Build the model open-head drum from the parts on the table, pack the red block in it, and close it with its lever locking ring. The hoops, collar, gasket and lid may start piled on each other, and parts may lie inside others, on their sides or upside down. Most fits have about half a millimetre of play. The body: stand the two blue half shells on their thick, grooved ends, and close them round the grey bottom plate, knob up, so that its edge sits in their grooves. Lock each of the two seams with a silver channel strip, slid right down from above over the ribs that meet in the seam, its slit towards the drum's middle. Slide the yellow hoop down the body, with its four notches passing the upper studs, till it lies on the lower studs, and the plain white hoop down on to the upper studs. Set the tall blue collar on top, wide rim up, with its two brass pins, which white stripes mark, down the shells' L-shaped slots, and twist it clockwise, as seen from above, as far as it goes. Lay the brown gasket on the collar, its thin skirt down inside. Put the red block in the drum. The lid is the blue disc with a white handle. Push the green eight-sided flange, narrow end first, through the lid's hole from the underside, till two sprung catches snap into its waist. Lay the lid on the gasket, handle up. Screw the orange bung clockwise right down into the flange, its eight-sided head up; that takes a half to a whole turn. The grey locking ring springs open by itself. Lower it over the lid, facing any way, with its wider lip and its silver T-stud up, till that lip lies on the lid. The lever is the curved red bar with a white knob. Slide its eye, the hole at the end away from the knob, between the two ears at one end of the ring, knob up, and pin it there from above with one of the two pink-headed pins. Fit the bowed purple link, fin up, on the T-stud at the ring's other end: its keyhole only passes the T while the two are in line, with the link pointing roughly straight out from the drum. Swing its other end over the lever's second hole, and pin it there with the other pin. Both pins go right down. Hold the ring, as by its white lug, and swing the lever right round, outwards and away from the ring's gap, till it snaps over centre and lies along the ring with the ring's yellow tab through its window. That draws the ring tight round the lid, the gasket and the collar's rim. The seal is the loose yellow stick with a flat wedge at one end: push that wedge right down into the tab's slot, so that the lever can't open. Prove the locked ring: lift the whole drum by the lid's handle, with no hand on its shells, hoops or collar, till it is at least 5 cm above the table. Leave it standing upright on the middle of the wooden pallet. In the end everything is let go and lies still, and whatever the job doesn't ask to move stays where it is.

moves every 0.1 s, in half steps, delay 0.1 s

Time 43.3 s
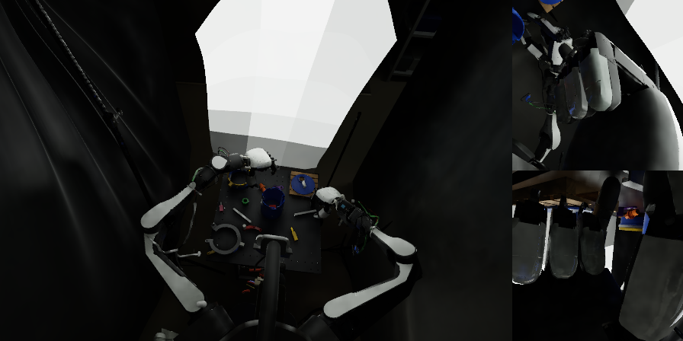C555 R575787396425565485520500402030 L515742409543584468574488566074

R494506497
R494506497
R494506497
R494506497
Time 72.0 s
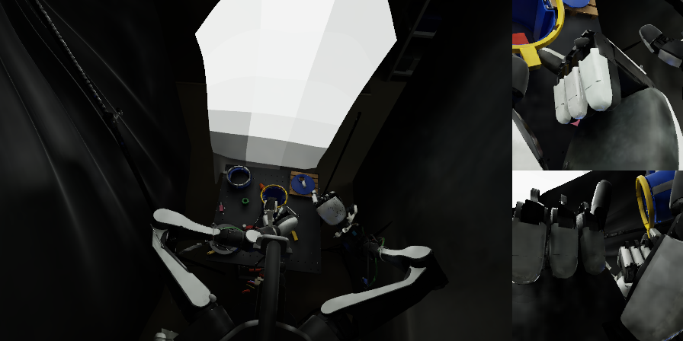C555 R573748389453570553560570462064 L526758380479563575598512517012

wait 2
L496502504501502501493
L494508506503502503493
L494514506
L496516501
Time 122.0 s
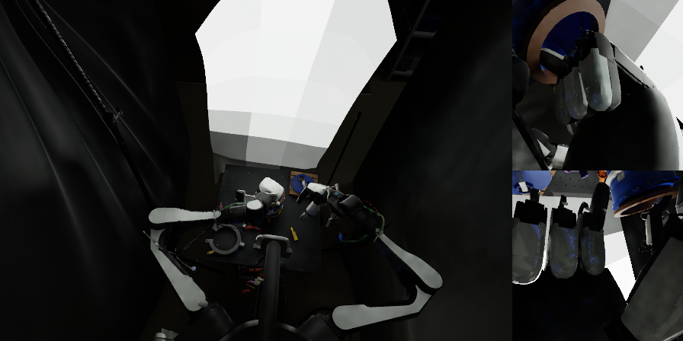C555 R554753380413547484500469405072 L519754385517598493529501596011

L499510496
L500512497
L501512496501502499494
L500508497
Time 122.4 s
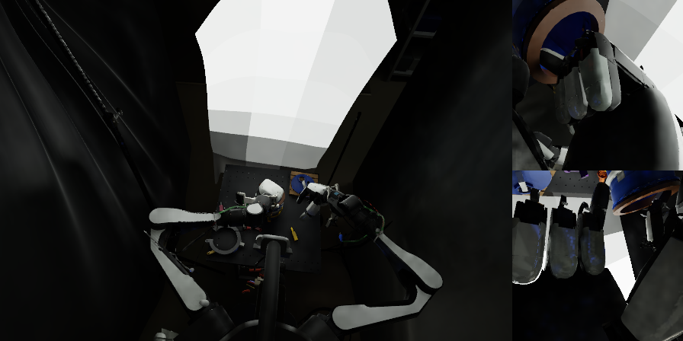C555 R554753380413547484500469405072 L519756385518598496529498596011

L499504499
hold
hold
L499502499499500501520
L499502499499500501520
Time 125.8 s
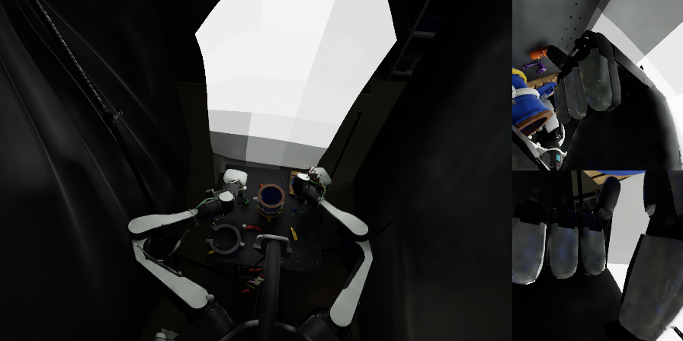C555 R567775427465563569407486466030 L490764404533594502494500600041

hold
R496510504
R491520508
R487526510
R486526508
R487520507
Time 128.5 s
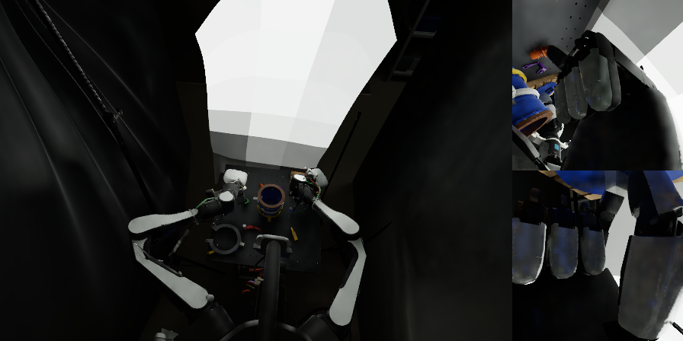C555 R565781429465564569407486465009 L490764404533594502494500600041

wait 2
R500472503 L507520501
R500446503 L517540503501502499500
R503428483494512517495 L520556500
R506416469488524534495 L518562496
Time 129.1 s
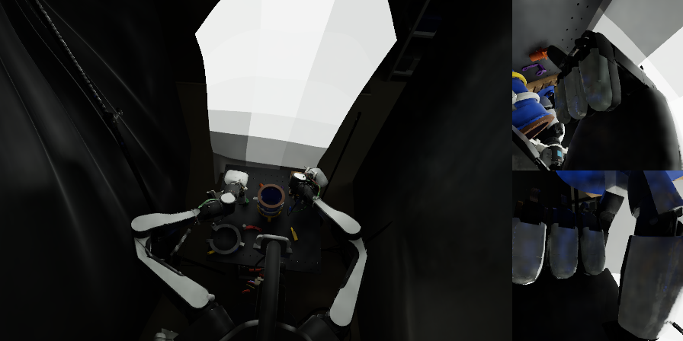C555 R563777427464565567407483466009 L491768405535594503493499600041

R512428449478534549495 L513550499
R516444442474536553495 L507538499
R509452438473534558495 L503518500
R503454438473532561495 L501506501
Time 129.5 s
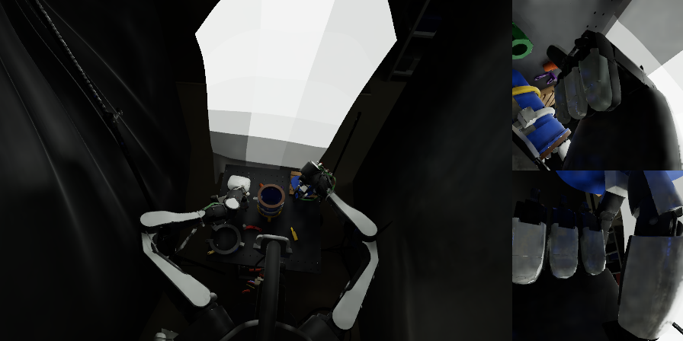C555 R562766417456563564414450489009 L493777405534594503494499600041

R495450441473530563495
R492450441473528563495
R486444443473524563495
R482442442473522563495
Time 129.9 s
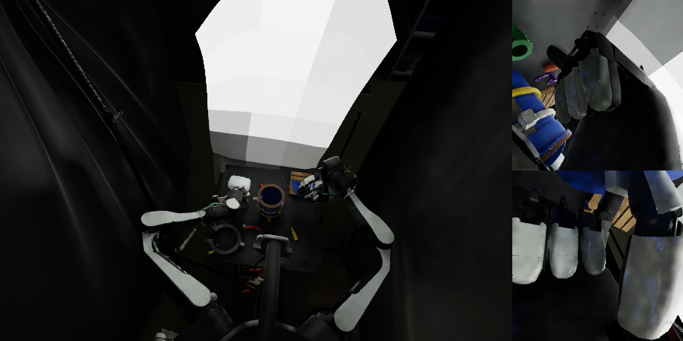C555 R557757405442553562443419516009 L493777405534594503494499600041

R479440445473520563495
R478442446474518565495
R475438449472516566495
R471436450472512566495
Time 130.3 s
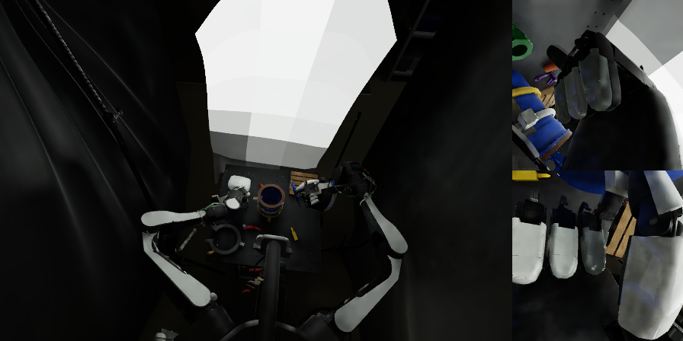C555 R549744395428534561487408536009 L494777405534594503495499600041

R465442453470510563495
R458448454467510563495
R450462457463508562495
R442474458460508559495
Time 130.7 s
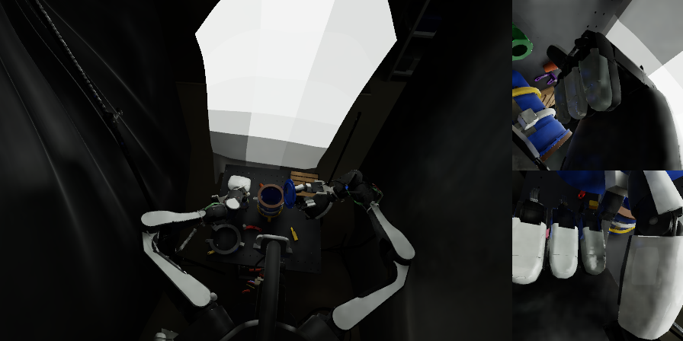C555 R540732386421512560530421554009 L494777405534594503495499600041

R437498461453508552495
R431512461449508550495
R437534464447510543495
R438546465446508536495
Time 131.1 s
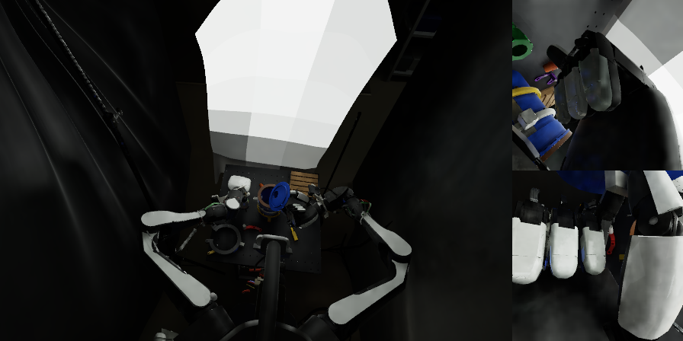C555 R529729380423500564558457570009 L494777405534594503495499600041

R451550470456506524495
R462544476464506518495
R479526484480504508495
R490510493491500503495
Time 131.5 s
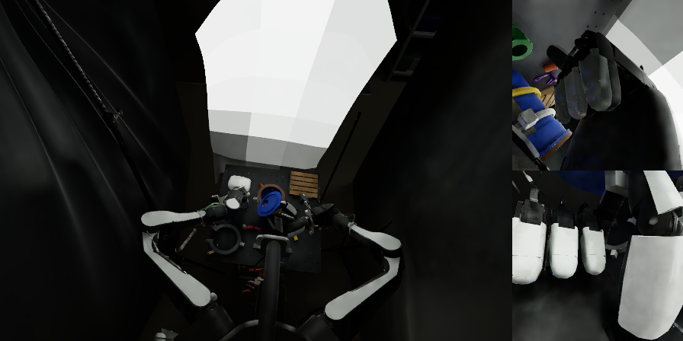C555 R521737375426506567566487574009 L494777405534594503495499600041

R497502497
hold
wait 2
L503512500499502501500
L506524500
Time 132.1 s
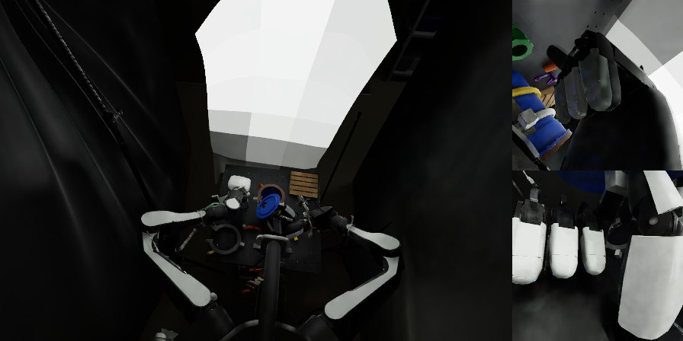C555 R520739374426507567566489574009 L494777405534594503495499600041

L507528499
L506528497
L504520499
L501516501
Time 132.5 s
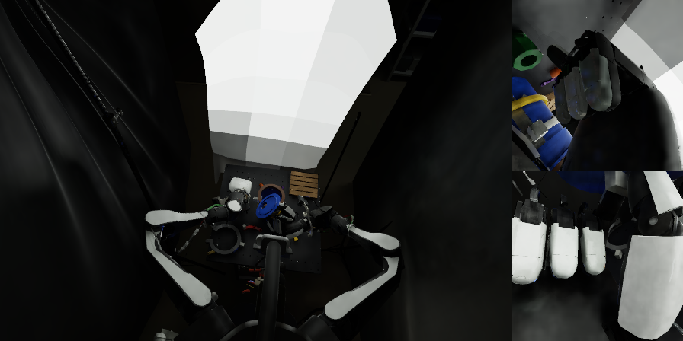C555 R520738374426507567566490574009 L494782405534594502496500600041

L501506501
hold
hold
hold
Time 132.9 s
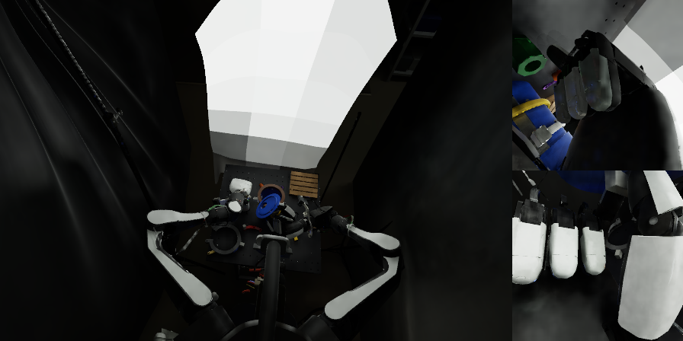C555 R520738374426507567566490574009 L495783405534594502496500600041

L500500500500500500460
L500500500500500500460
L500500500500500500471
L500500500500500500477
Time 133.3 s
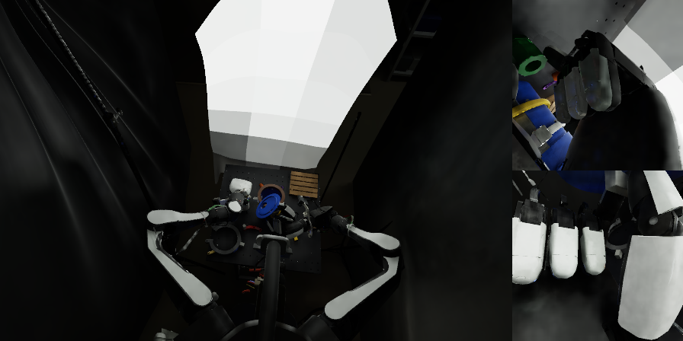C555 R520738374426507567566490574009 L495783405534594502496500600028

L500500500500500500477
L500500500500500500477
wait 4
R500476500 L501476499
R501450501503500500495 L501452499
R479464507506502503495 L497420503500500489490
R453494512506504506495 L491400506500502480490
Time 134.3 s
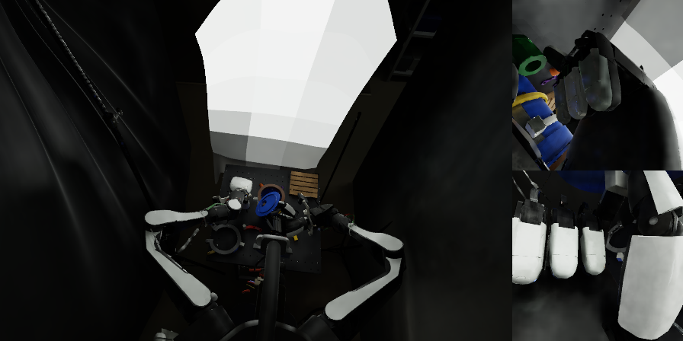C555 R519734375426506567566489574009 L495778405534594501497501600028

R446530508500502500495 L474390511500508460490
R448544498496498496495 L467388512499514442490
R472532497 L459390493496522439490
R487516498 L458392477496526442490
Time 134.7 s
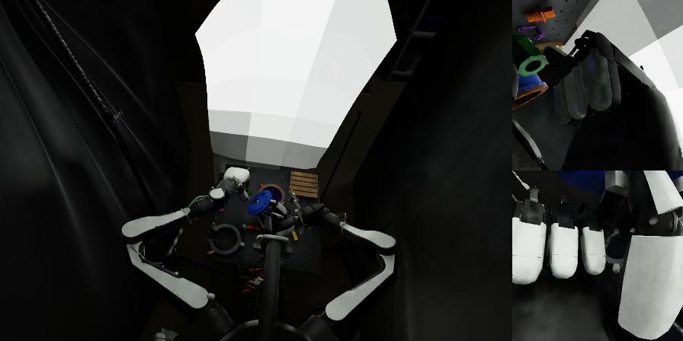C555 R511736376426505567567488574009 L496758404560580494508502600028

R497506500 L461392457498532446490
L465396439499536453490
L477402428500538458490
L484412423503540463490
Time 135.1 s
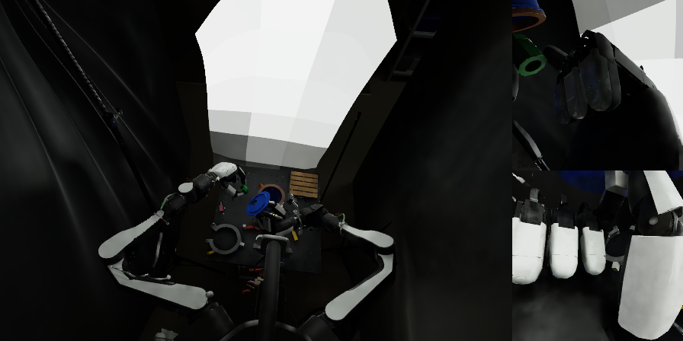C555 R511738376426506567566488574009 L492738395581554475531498595028

L511452436503532477490
L530488451502520490490
L533514471500510497490
L528520480
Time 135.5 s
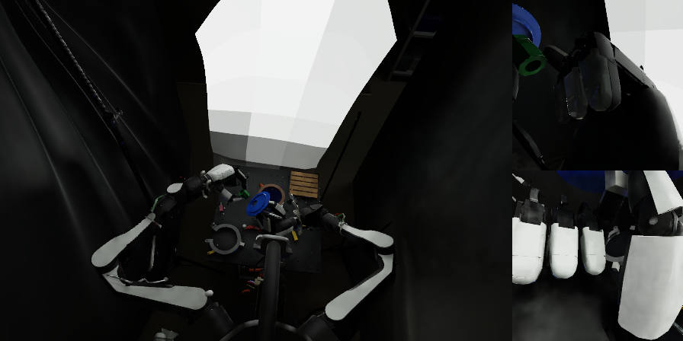C555 R510738376426506567566488574009 L493730385581544462546491588028

L521516487
L514512492
L509506494
L504502496
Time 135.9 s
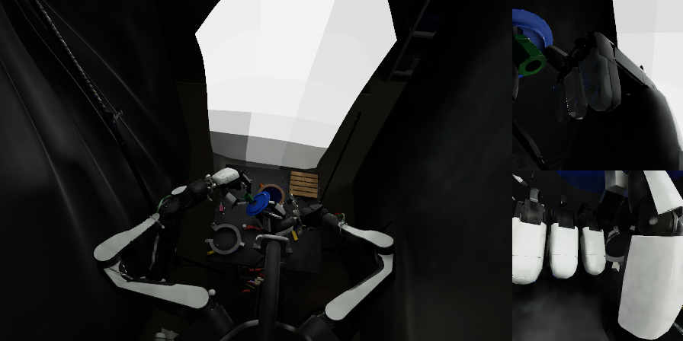C555 R510738376426506567566488574009 L497733383581543460548491587028

hold
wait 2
L506502497491490503490
L513506496483482505490
L517512492487488504490
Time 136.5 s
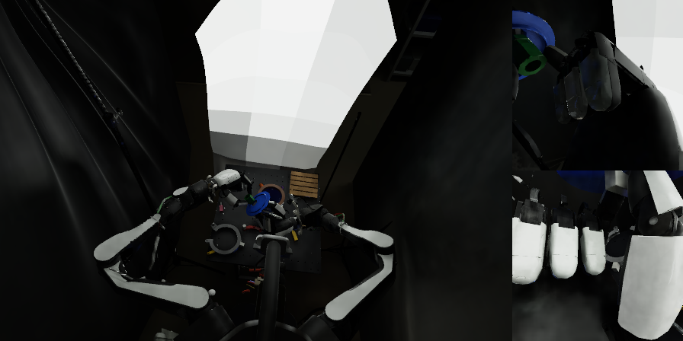C555 R510738376426506567566488574009 L498734382582542461545496589028

L516516490497496503490
L517516489
L519516487
L516508490
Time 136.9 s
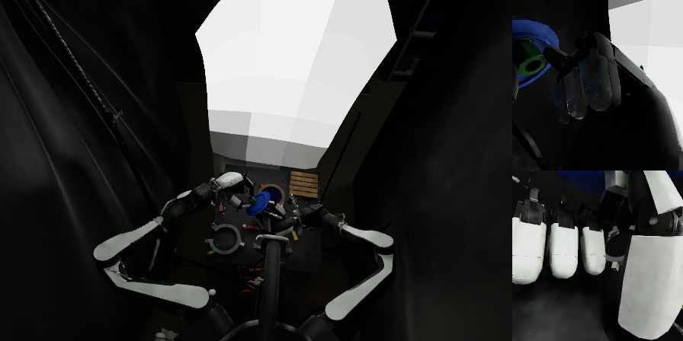C555 R511738376427507568567488573009 L500736381583543464541498591028

L511504492
R499496499 L507500493
R500496500 L507500493
R499496499 L507500493
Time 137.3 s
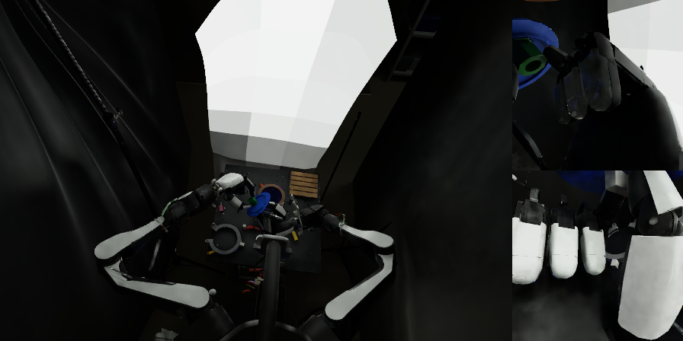C555 R511739376427508568567488573009 L501737381583543464540499592028

R499496499 L507500493
R499496499 L506500494
L506500494
L506500494
L504500496
L504500496
L503498497
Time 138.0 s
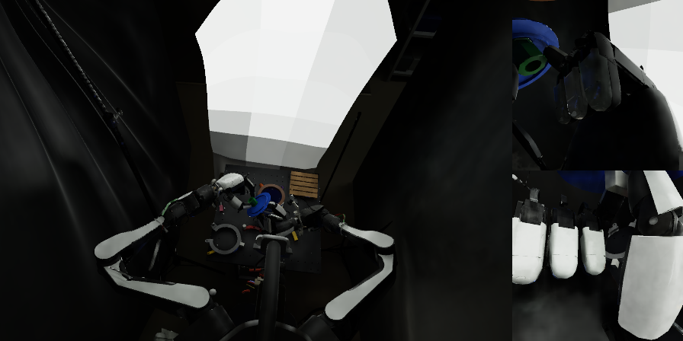C555 R511739376427508568567488574009 L501737381583543464540500592028

L503500497
hold
hold
L504498499
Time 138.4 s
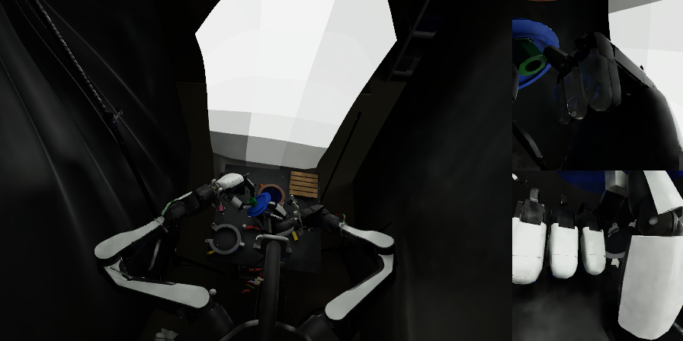C555 R511739376427508568567488574009 L501737381583543464540500592028

L499498501506508497490
L496498504513514493490
L494496506517518492490
L496496504518520493490
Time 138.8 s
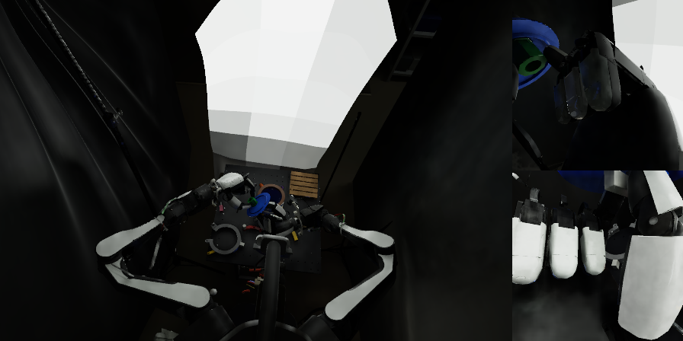C555 R511739376426507567566488574009 L501737381582542461545494589028

L501500501513512496490
R503504503 L506504497504504499490
R501504501 L506504497
L504502496
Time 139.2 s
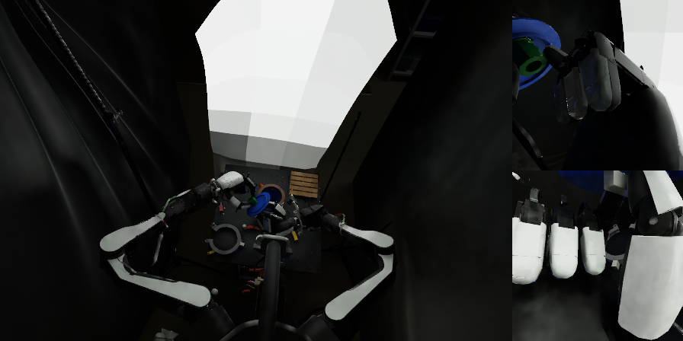C555 R511739376427507567567488574009 L501737381580543459550487585027

L503502497
L503502497
L503502497
L503502497
hold
L500498500491492503490
L497496503484482507490
L494496503480476511490
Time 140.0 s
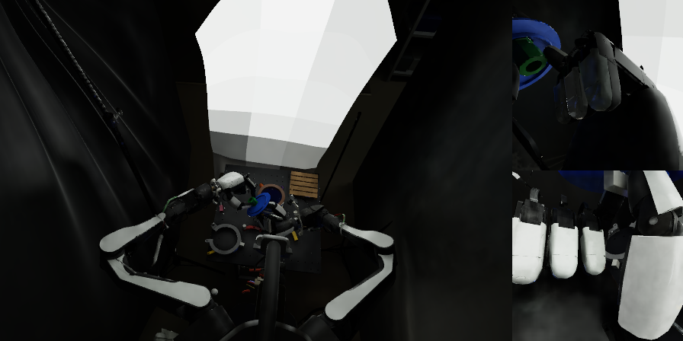C555 R511739376426507567566488574009 L502738381581542459548492587027

L489492506479472510490
R503504503 L486492511479470510490
R504504501 L486494511483468505490
R503504500 L486494511491478503490
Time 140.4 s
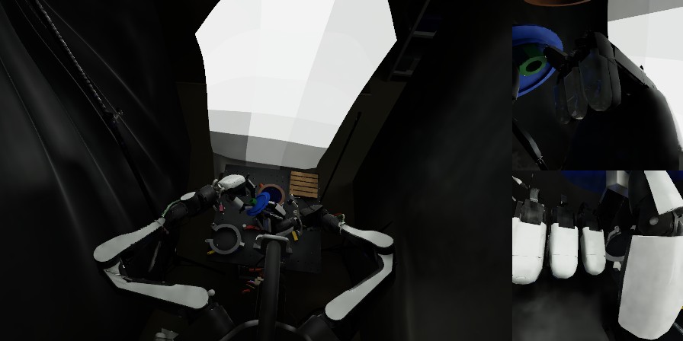C555 R511738376426506567566489574009 L502738380583543465536507593027

R500504500 L487494510494486497490
R499504501 L487494513497490497490
R500504500 L486494514497492497490
L487494513497492497490
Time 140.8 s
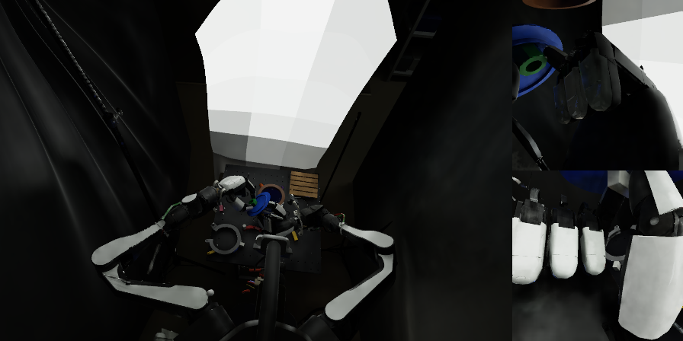C555 R511738376426506567566489574009 L502738379584544468531509595027

L487494515497492497490
L489494514497492497490
L490494510497494497490
L493496507
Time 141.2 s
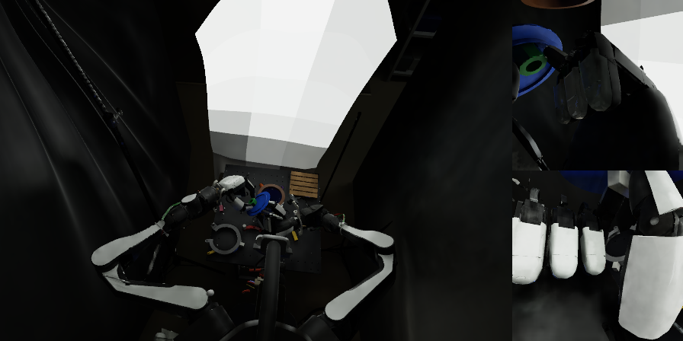C555 R511738376426506567567488574009 L502737380584543469530509595027

L496498504
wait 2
L509508497499502501490
L520516492496504504490
L516516493
